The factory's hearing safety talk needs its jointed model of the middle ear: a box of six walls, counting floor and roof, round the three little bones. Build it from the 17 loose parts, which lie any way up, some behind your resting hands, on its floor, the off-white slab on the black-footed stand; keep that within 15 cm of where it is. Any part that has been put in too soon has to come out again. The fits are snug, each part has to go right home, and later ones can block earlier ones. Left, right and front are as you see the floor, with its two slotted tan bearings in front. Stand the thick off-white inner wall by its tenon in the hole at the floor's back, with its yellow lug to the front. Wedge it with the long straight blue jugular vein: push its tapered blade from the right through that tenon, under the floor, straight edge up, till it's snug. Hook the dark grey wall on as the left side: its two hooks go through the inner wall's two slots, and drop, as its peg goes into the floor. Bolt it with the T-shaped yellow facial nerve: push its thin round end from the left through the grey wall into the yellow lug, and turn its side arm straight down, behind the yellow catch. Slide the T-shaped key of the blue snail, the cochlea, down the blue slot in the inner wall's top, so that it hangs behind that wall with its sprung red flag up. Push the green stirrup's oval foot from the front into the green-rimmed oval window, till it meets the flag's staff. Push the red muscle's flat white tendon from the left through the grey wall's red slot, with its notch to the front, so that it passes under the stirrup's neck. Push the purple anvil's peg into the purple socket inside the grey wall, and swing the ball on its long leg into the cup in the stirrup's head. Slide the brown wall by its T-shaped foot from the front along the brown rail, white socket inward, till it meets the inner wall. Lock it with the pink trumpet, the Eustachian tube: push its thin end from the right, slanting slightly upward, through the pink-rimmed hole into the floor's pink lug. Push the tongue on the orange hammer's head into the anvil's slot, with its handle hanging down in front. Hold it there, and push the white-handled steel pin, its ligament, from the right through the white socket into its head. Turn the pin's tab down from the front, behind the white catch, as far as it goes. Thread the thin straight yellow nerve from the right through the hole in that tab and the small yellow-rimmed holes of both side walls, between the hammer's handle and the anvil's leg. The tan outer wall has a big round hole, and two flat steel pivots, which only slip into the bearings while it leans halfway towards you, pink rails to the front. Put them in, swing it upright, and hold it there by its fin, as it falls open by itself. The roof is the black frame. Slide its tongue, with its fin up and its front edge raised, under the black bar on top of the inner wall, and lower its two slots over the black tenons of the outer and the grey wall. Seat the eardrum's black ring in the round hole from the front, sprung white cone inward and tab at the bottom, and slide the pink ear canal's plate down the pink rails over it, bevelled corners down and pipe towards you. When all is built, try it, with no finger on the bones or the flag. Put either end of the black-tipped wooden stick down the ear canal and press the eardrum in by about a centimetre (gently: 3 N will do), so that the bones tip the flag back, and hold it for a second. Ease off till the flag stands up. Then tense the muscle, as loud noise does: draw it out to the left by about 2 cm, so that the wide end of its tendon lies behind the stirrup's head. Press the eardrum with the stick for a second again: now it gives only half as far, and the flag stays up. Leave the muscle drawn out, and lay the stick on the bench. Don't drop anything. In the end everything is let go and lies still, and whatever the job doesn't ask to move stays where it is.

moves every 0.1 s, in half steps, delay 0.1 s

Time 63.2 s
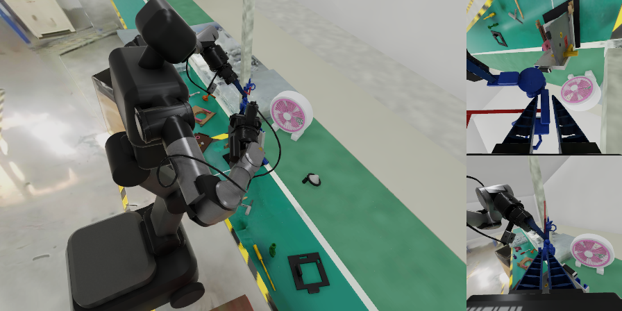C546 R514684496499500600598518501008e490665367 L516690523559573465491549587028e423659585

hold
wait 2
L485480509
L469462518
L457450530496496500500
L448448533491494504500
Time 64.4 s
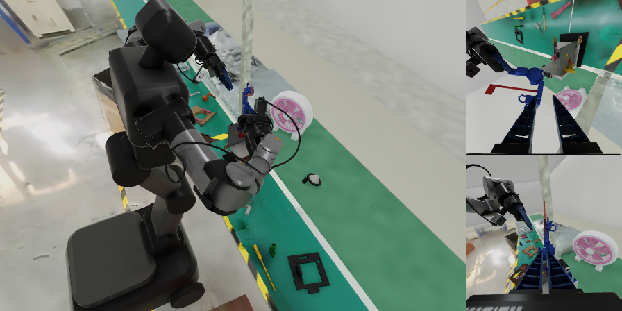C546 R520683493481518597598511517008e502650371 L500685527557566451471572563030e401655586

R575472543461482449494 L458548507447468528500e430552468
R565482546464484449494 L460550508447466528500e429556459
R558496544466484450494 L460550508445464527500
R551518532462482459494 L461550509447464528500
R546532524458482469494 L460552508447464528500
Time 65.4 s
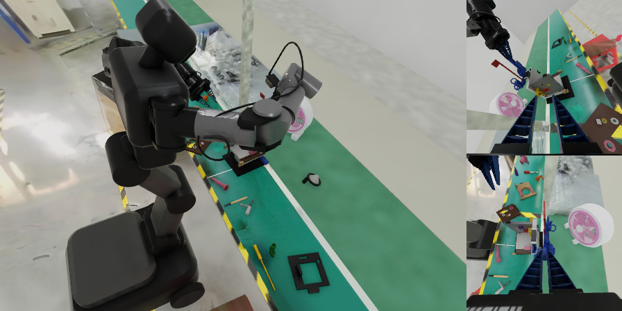C546 R542696502476585547586496551008e525635412 L480708529569536437430555455030e368674562

R488542497493502503494 L462548504450460527500
R491530492 L462548504451460528500
R499512494 L462546504451462528500e461504430
L467542503459468524500e471502441
L471534501467474519500
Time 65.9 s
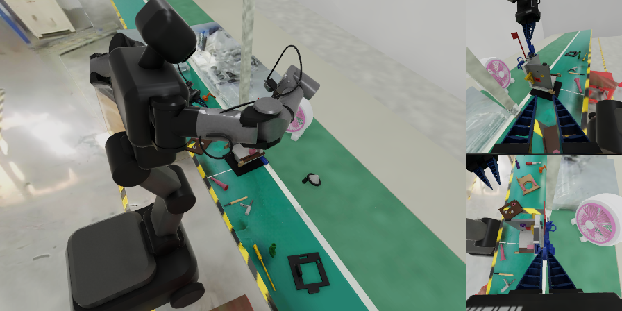C546 R540702502474587542586501551008e525637416 L471718530581528449444511418030e357676547

L483520501483486513500
L493510500495496504500
hold
hold
hold
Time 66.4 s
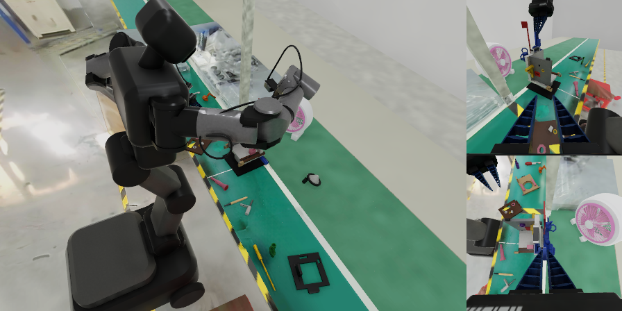C546 R540702502474587543586501551008e525637416 L469722531584527453452498412030e354675542

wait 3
R494500501
R487500501
R483500501
R485502502501500498494
R488506500
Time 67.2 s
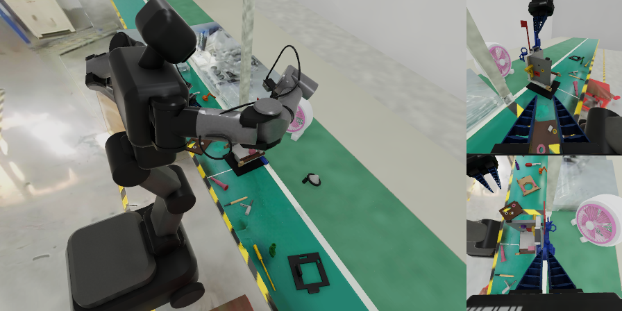C546 R539702503475586543587500550008e525637415 L469722530584528453452498412030e354675542

R490510496
R493512496
R493512496
R496512495
R496512495
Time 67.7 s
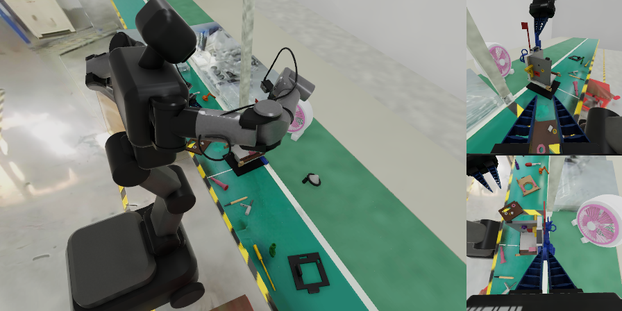C546 R537704503475586544587500550008e525637414 L469722530584528453452498412030e354675542

R497512498
R497512498
R498514499
R498518499
R497520501
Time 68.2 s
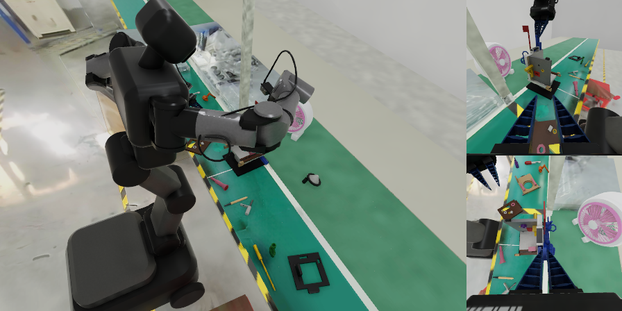C546 R537706502475586544587500550008e525638413 L469722530584528453452498412030e354675542

R498522499
R498524499
R498524499
R498524499
R498522499
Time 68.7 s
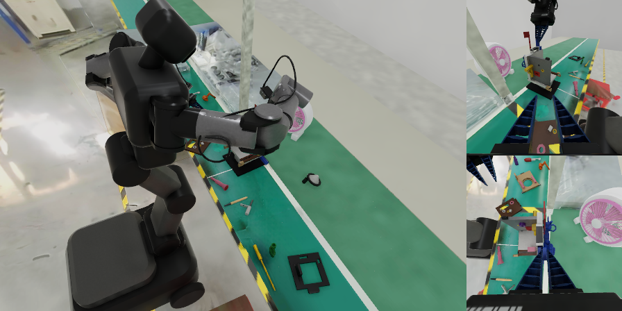C546 R537711502475586544587500550008e525640414 L469722530584528453452498412030e354675542

R498524499
R498524499
R498522499
R500518500
R500516500
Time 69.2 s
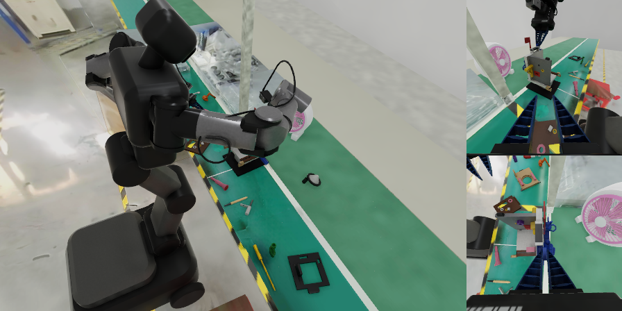C546 R537716502475586544587500550008e525643414 L469722530584528453452498412030e354675542

R498514499
R498510499
R498506499
R498506499
R498506499
R498506499
R498506499
R498506499
R498506499
R498506499498498499519
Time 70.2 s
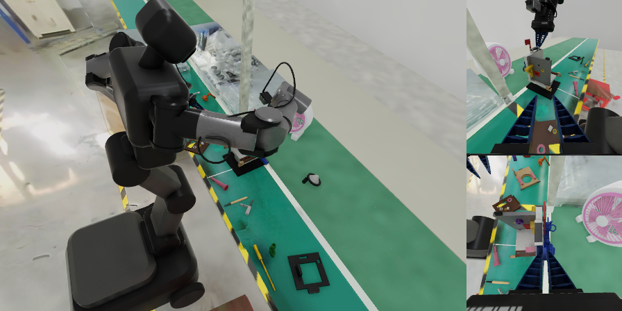C546 R537717502475586544587500550008e525643414 L469722530584528453452498412030e354675542

R498506499498498499519
R498504499500500500515
R498504499
R497504498
R497504498
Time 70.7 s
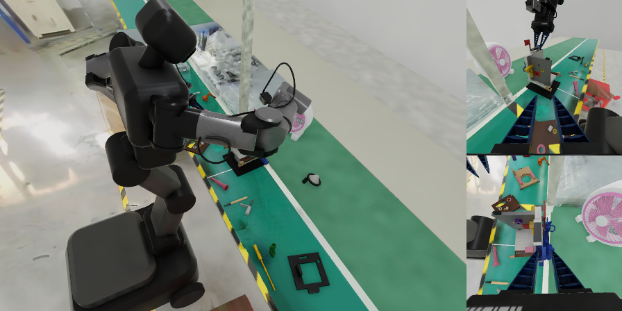C546 R537717502476586544587499549025e525643414 L469722530584528453452498412030e354675542

R497502498
R504480486
R511458476
R525444464503504499500
R532444454506510499500
R542482427516532501523
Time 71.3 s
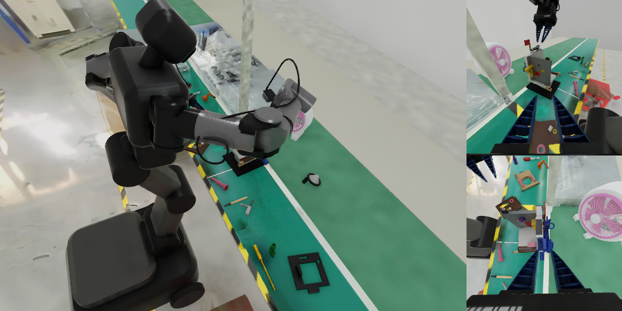C546 R540709497476586546588499547025e523640407 L469722530584528453452498412030e354675542

R544520407526548504523
R529562391524558511514
R513574397523560512500e428520381
R494582401519560515500e428516400
R489582405519562515500
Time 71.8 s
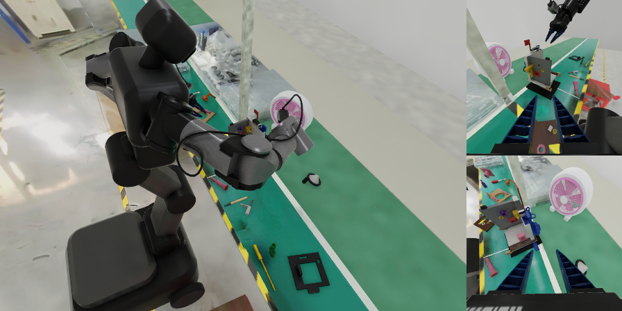C546 R550716476501572570600497502048e511641380 L469722530584528453452498412030e354675542

R479578411516562515500
R474574410515562514500
R469564414513562513500
R466560415512566515500
R464552418511566512500
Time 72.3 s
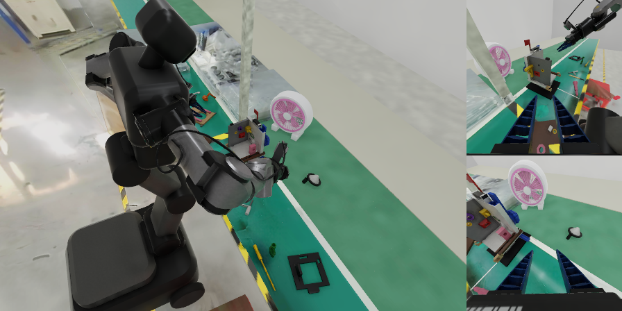C546 R549731455537561570585509447048e495644364 L469722530584528453452498412030e354675542

R462546422512566510500
R464536423510564506500
R464528423510564504500
R464520423507566500500
R465516421504566498500
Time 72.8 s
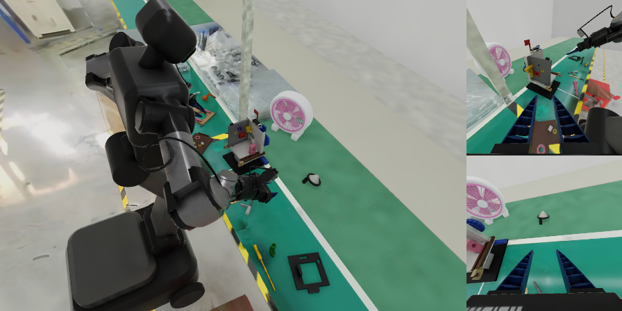C546 R543739433571557542540518410048e479654358 L469722530584528453452498412030e354675542

R463512420500564496500
R464506418499564490500e396586515
R462504414492562483500e384594530
R461502404486560477500
R454518405478554474500
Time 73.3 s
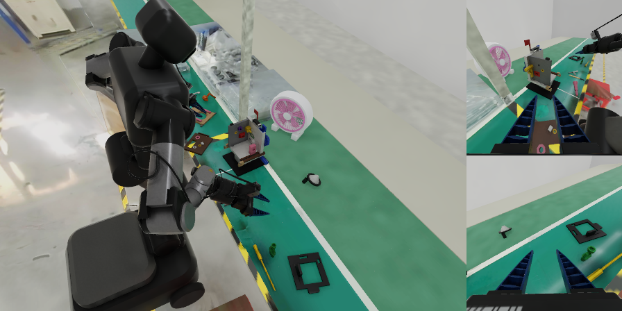C546 R536739410589546493486513402048e457674362 L469722530584528453452498412030e354675542

R446536406471550475500
R453558425476542485500
R466568441486534491500
R505548458493518496500e491534540
R538526470e508514514
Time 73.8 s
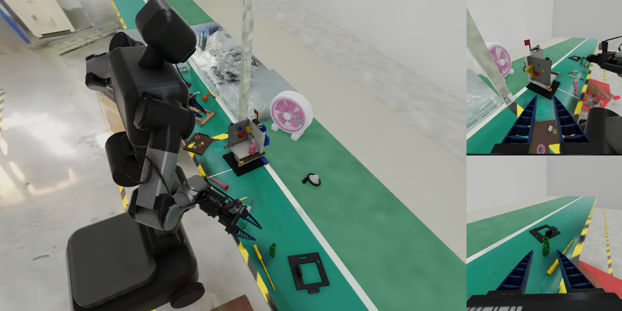C546 R527750389584527453451501413048e444690376 L469722530584528453452498412030e354675542

R532508483
R512500496
R502500504
R502500504
R502500504
R502500504
R502500504
hold
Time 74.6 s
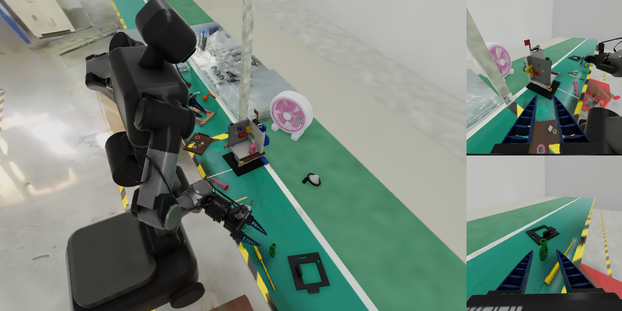C546 R531752385584526452450500413048e445692377 L469722530584528453452498412030e354675542

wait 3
R514504492500496500500
R530508483502490501500
R536508478500494500500
R532508480
R531508484
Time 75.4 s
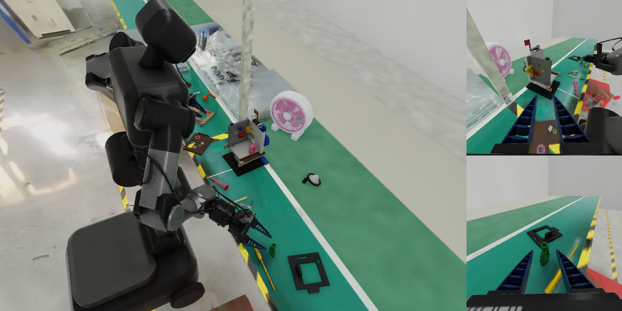C546 R536754383585527456454501411048e448690375 L469722530584528453452498412030e354675542

R531506482
R519502488498500499460
R506500494498500499460
R501500498500498500466
R500500500500498500483
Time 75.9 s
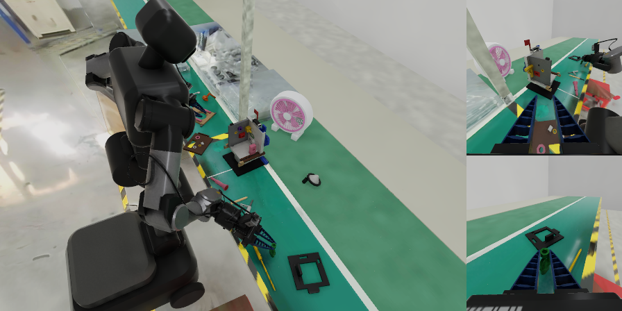C546 R541755381586526456454500411018e451691375 L469722530584528453452498412030e354675542

R498500499499500502483
R497500498499500502483
R497482498
R497466498
R499456497
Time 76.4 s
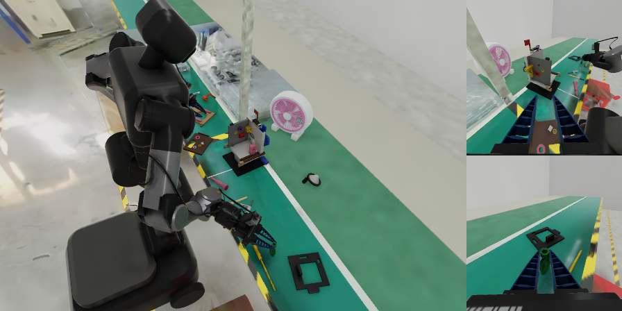C546 R541753381586527456455500411018e451690374 L469722530584528453452498412030e354675542

R498458496e482484487
R498474496e484492495
R496492495
hold
hold
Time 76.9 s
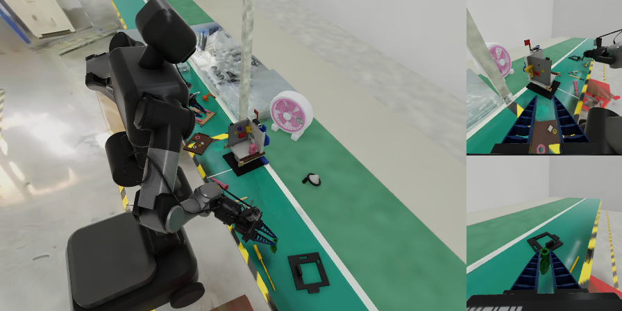C546 R541746381586527456454500411018e449686371 L469722530584528453452498412030e354675542

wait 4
R491496514516502505490
R484494525533504511490
R480490535547506516490
R480490539555510518490
R484490544560512517490
R487490544562514518490e487466480
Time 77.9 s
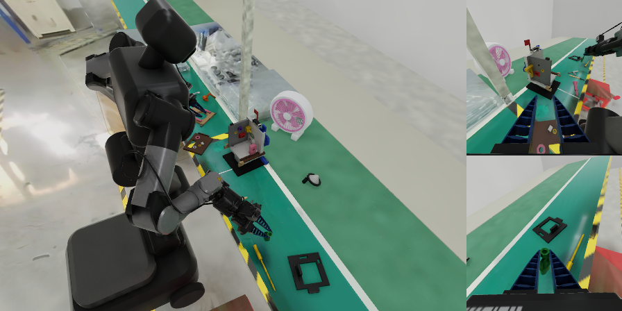C546 R536746389578553466447526419018e446680366 L469722530584528453452498412030e354675542

R488490542561518520490e490472482
R492490542562522518490
R493492548559524519490
R492492547558526520490
R493492552557530522490
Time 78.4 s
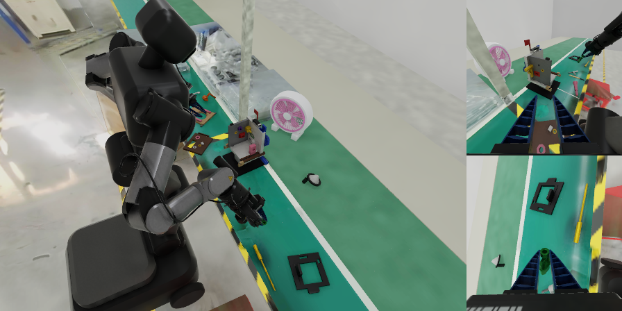C546 R532746402560579492427551456018e446674362 L469722530584528453452498412030e354675542

R493492552553532524490
R493490560551532525490
R492490561549536527490
R488490568547538530490
R487488572545540533490
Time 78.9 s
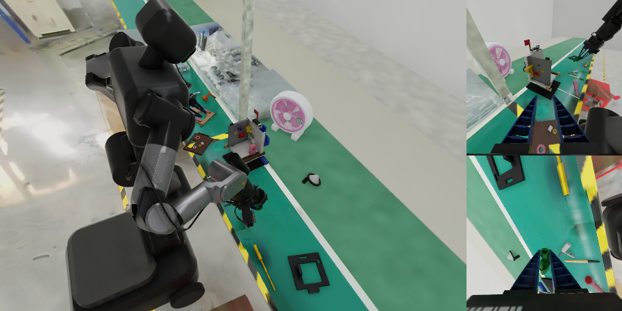C546 R527745418540590518408540506018e450675362 L469722530584528453452498412030e354675542

R485484580541540536490
R481482585539540539490
R476480594535540541490
R473478599532540544490
R464474612529536547490
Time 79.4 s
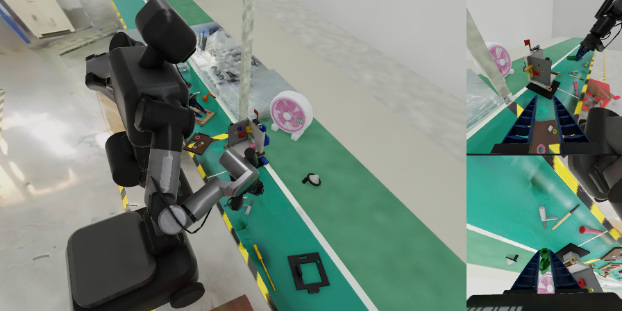C546 R521741438518591538413496549018e458686370 L469722530584528453452498412030e354675542

R461472617527534550490e555542551
R459470625527532548490e552538557
R456472629524528544490
R460478626524522537490
R468482622522516528490
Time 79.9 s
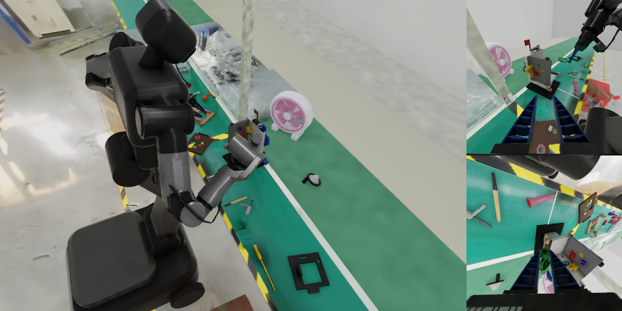C546 R510735468495582557444451567018e468697384 L469722530584528453452498412030e354675542

R480494610519514522490e511528557
R486500605518512516490e506522554
R494512588514508516490
R501516581511506516490
R515522562507504511490
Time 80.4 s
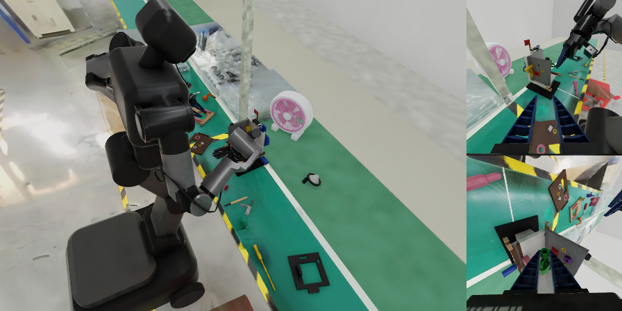C546 R507735493489571570463432563018e469703399 L469722530584528453452498412030e354675542

R519524548504500505490
R513516525
R502504511
R498500503
hold
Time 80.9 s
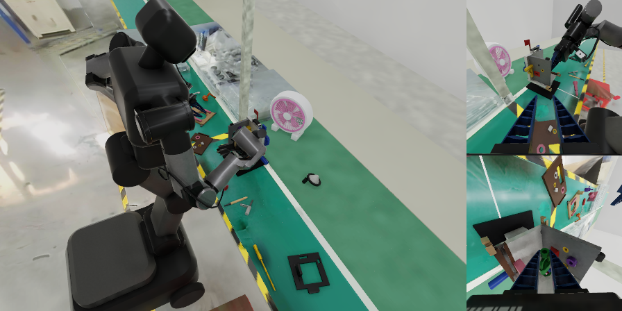C546 R510738501488569572466429562018e472705406 L469722530584528453452498412030e354675542

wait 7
R498498506
R495496511503500499490
R497496512
R501498510
R505500508
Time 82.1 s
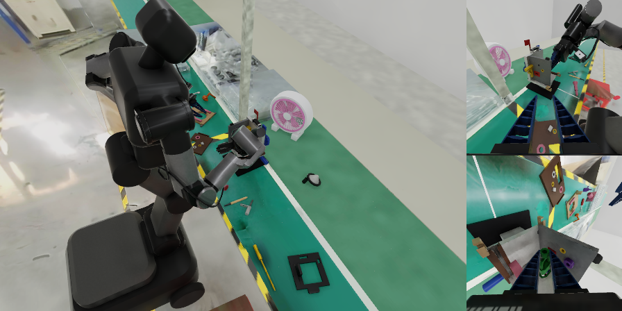C546 R509738503488568572466429561018e472705406 L469722530584528453452498412030e354675542

R508500505e516494494
R510500504e518494490
R510500504
R508500505
R510500504
